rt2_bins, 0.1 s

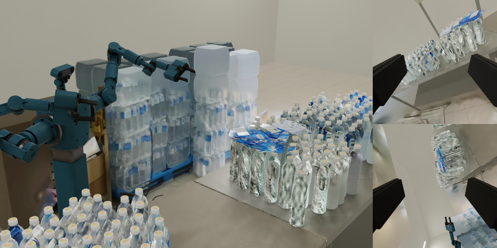R 423 -397 458, 83 52 -19, -30 14 -94, 72. L 528 571 397, 93 -34 -15, -36 -76 -54, 72. Base. Camera 1283 -1792 984, -29 89 -34, 95 31 0

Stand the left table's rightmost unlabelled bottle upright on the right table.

0 128 128 128 128 128 128 0 128 128 128 128 128 128 0 131 130 128
